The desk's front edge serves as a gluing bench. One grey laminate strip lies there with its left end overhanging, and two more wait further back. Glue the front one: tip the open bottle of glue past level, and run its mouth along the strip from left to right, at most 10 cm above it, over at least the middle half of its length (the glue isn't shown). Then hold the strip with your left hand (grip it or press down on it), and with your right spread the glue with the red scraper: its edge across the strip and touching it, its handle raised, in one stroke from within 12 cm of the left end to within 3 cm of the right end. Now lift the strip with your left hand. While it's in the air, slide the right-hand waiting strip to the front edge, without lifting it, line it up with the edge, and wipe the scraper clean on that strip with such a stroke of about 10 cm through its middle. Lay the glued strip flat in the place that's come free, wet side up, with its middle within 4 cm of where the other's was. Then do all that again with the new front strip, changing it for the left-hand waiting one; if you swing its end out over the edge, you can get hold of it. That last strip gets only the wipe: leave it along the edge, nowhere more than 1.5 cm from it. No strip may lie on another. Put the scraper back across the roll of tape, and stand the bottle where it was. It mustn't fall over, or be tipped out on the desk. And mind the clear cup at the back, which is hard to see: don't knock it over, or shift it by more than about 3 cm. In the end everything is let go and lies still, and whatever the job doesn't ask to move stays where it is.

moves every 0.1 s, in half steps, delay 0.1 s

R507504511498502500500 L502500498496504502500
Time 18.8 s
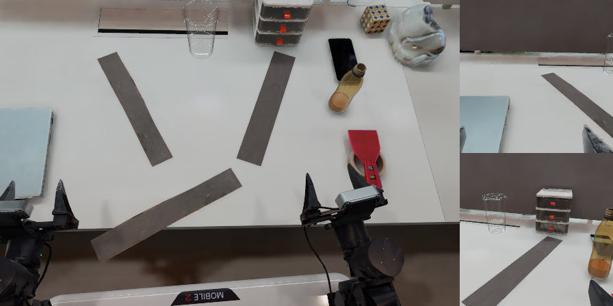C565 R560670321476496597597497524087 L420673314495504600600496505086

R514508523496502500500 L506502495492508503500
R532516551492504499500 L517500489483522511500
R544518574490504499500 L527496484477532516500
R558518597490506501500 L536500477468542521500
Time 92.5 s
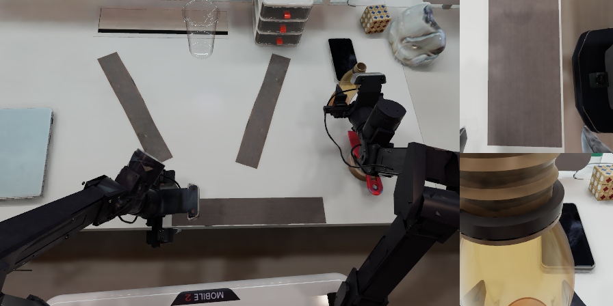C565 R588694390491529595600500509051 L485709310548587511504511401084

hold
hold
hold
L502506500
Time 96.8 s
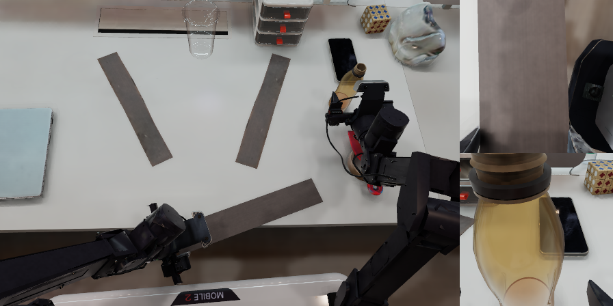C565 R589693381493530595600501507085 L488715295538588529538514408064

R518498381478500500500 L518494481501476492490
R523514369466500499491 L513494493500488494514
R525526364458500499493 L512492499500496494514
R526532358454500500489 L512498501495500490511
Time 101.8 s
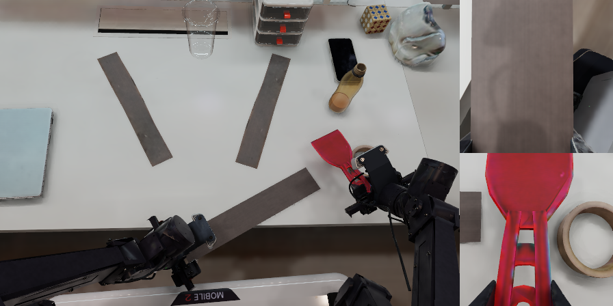C565 R584693324480581555586487550036 L491717291537589525552502414064

R419480481488436479490
R419482481488436481490
R421482481488438481490
R421482481488438479490
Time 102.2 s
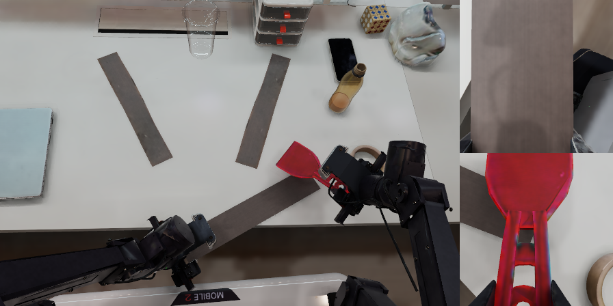C565 R568690321473589536552482583036 L491717291537589525552502414064

R421480481488438479490
R423480480488438481490
R423482480488438481490
R424482478488438481490
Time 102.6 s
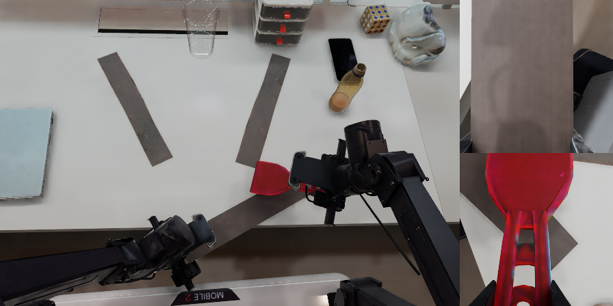C565 R553687318475595518513484598036 L491718291537589525552502414064

R424482478486438479490
R426480478486438479490
R426482476486438479490
R434486476486444481490
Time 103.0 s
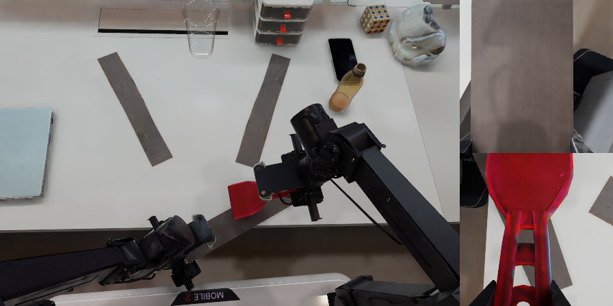C565 R539683316485599503472493596036 L491718291537589525552502414064

R440492477485448483490
R463508483489466489490
R483522485494480496490
R495516490496492500490
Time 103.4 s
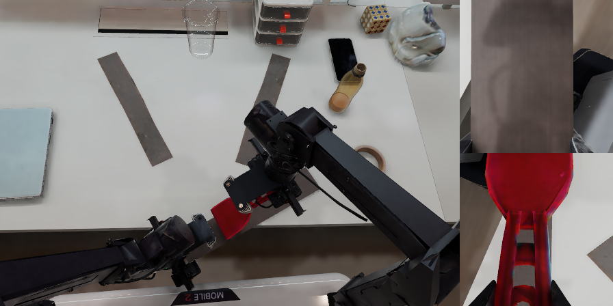C565 R531685314494600495450502587036 L491718291537589525552502414064

R496504496
R494498496
R497496494
R497496494
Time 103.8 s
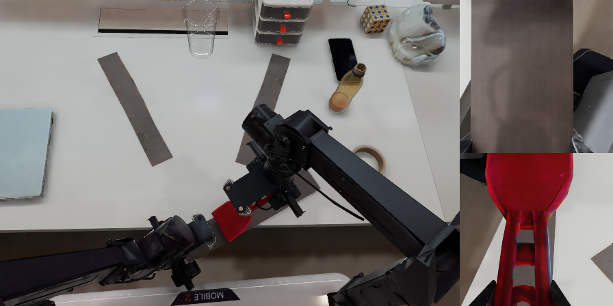C565 R531686314495600495449502586036 L491718291537589525552502414064

R497496494
R497496494
R496496496
R498498496
hold
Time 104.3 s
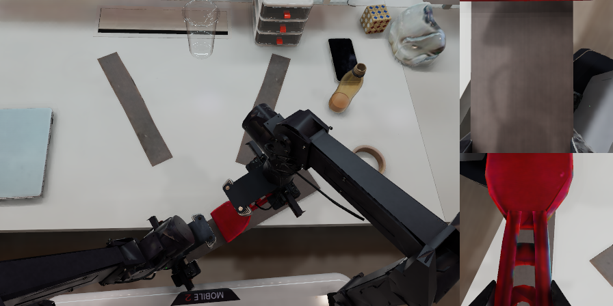C565 R531686314494600494449502586036 L491718291537589525552502414064

hold
hold
R502508500
R504518500
R506532502500500498490
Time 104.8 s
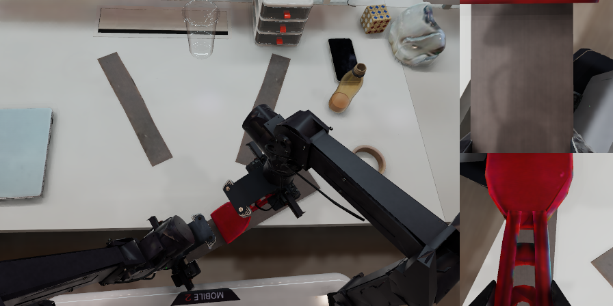C565 R531686313494600493449503586036 L491718291537589525552502414064

R506542504500498498490
R519538514
R532530523
R549520534
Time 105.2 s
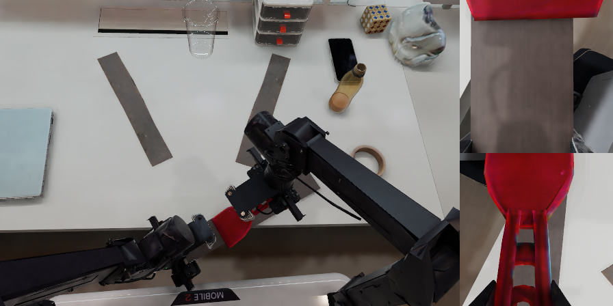C565 R533693314493599492448504585036 L491718291537589525552502414064

R563514541
R569510542
R569508540
R567508540
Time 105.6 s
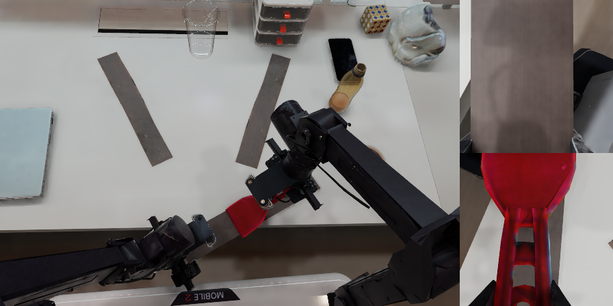C565 R545694321493599492449503586036 L491718291537589525552502414064

R567508540
R567508540
R567506540
R567506540
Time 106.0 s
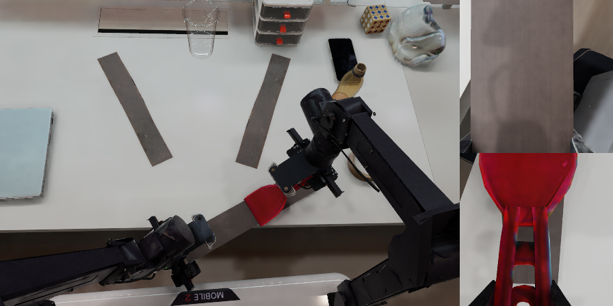C565 R556696328492599493449502586036 L491718291537589525552502414064

R567506540
R569508538
R569508538
R569508536
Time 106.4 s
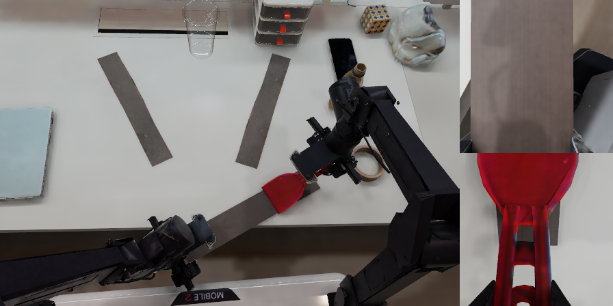C565 R568696336492599494449501586036 L491718291537589525552502414064

R567506536
R567506536
R569506536
R569508534
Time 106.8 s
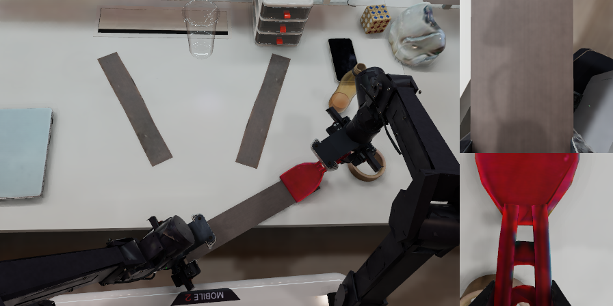C565 R580697343492599494448501586036 L491718291537589525552502414064

R569508534
R566500531
R562494529
R547470518496502498490
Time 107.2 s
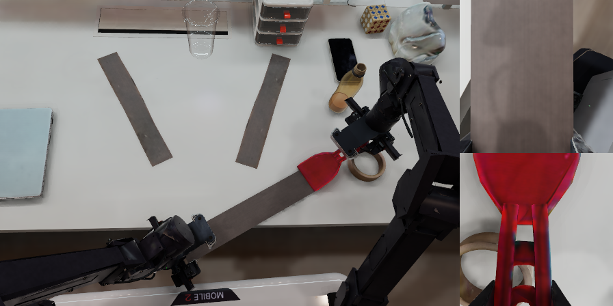C565 R590697350492600494448501586036 L491718291537589525552502414064

R534450507496506500490
R523454492500520504490
R516474481501534508490
R510494477503550512490 L502492502
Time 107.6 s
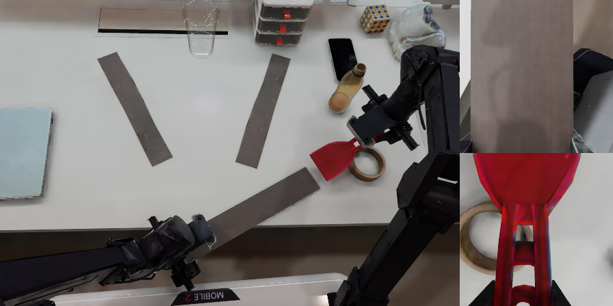C565 R597690351489599496457499590036 L491718291537589525552502414064

R506502476507560515490 L502484500
R506508478509566515490 L498462502
R505508482509566515490 L500440504502498498490
R507506485511566515490 L485426509502492494490
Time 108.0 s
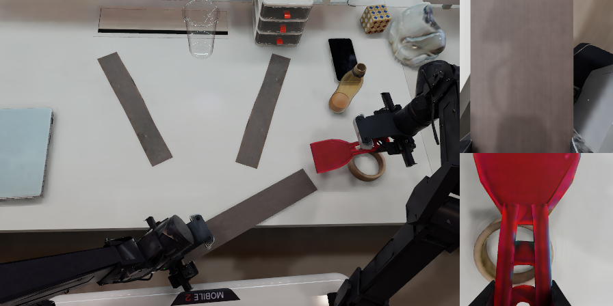C565 R597691346481598504488494599036 L489715290535591523552502415064

R505508482511566515490 L469424513504486494490
R507506485511566515490 L439432515502478496490
R507506487511566515490 L420438518504472496490
R507508487511566515490 L402448516504466498490
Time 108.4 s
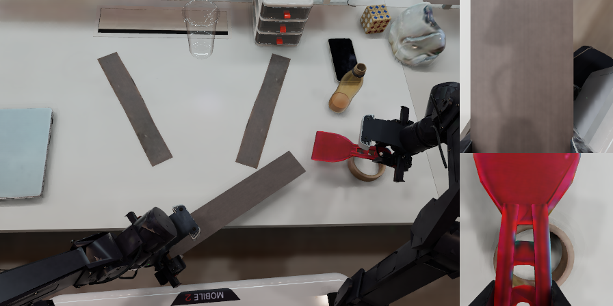C565 R598693340477596518533490594036 L478701291533590528563501422064

R507508485511566517490 L390454515502464498490
R509506485511566517490 L384456517502462498490
R509506487511566517490 L386456517504464498490
R509506487513566515490 L389456513504466498490
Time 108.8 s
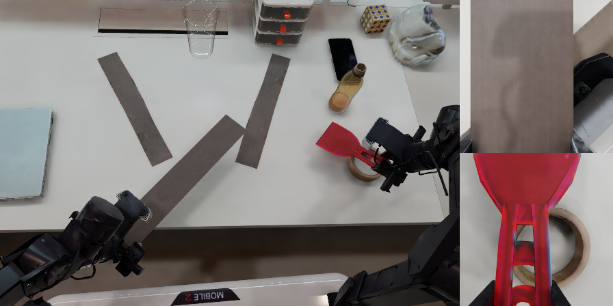C565 R599695335479592532568491573036 L455694294523591536582502443064

R511506487513568515490 L390452515504468498490
R511504487513568517490 L390450517504470498490
R513506489513566517490 L390452517506472498490
R511508489511564517490 L392452519508472499490
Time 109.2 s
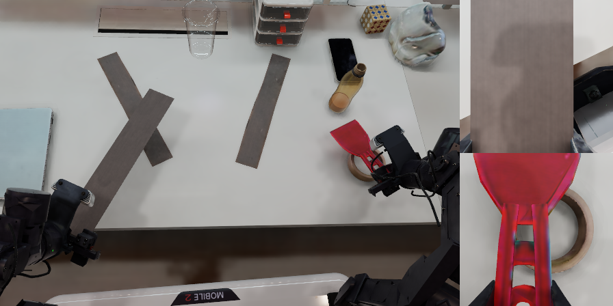C565 R600696331485589543590494544036 L434688295514591539593501464064

R513512489511562515490 L392450521508474501490
R514526495509550509490 L388450523508474501490
R516538501508538505490 L386450523508472503490
R515544509506522500490 L398454522508476503490
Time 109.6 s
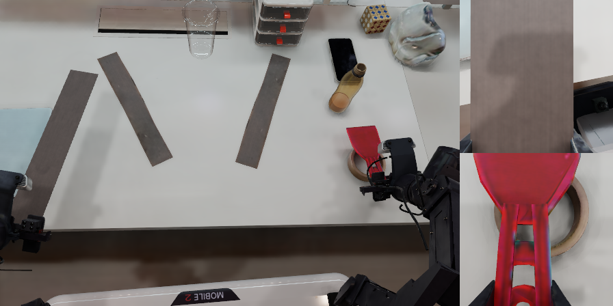C565 R600702328494586550600502509036 L409680297504591541600500492064

R513544513504510498490 L408458523510480503490
R511532513502504496490 L436468519510488503490
R509518509 L458474517508492503490
R509506507 L479478516508500505490
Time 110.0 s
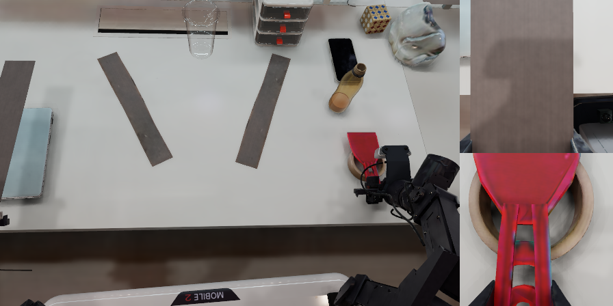C565 R601708329495586551600502506036 L396676298498591541600500505064

R508504505 L491484515508502503490
R508502505 L495486514508504503490
R508500505 L497486512508504503490
R508500505 L497486514510504505490
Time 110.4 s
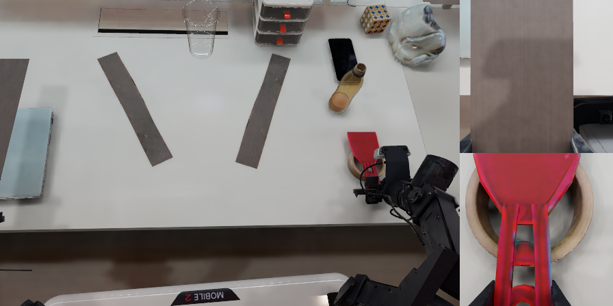C565 R601709329495586551600502506036 L395676299498591541600499505064

R508500505 L497486514510504505490
R506500504 L497488512508504505490
R504500502 L497492508
L498496504
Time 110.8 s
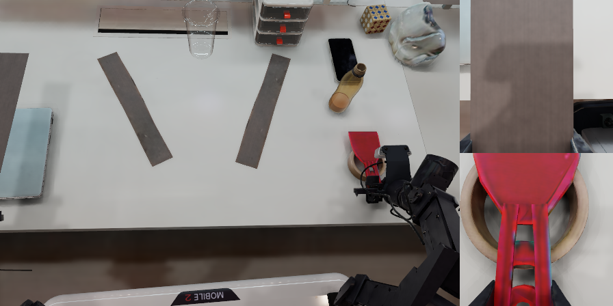C565 R602709329497586551600501505036 L395674300498590544600501504064

hold
hold
hold
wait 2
R500500500500500500527
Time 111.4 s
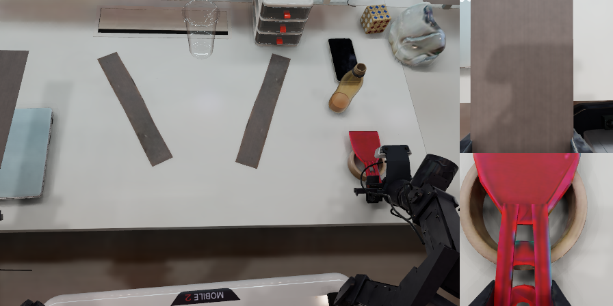C565 R602709329497586551600500505036 L395674300497590544600501503064

R500500500500500500527
R500500500500500500520
hold
hold
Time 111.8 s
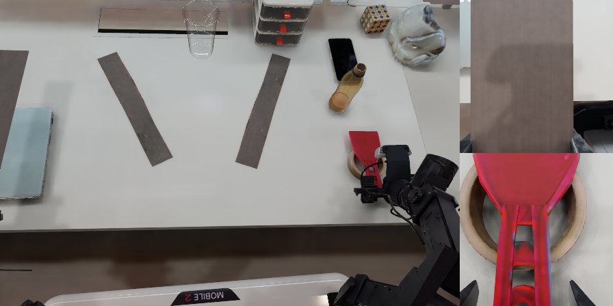C565 R602709329497586552600500505061 L395674300497590544600501503064

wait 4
R500488496
R501476492
R485454487
R469444483500496502500
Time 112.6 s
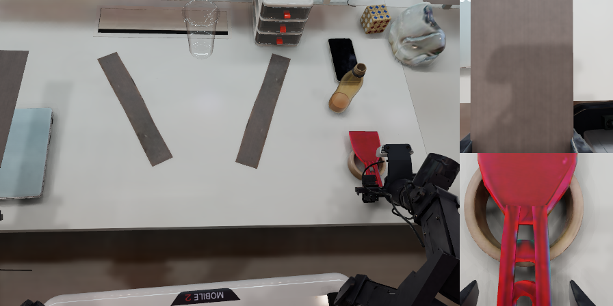C565 R601704329498585552600500505061 L395674300497590544600501503064

R434456493498494502500
R404474502494490502500
R379492512492490501505
R372500520494492502505
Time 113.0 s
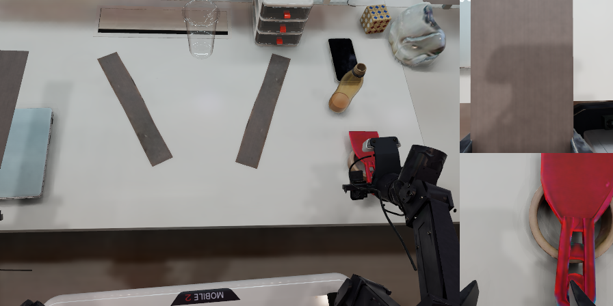C565 R585698329494586550599500513062 L395674300497590544600501503064

R369502525496492500506
R369500529496494500500
R369500531498494500505
R369500531498494500500
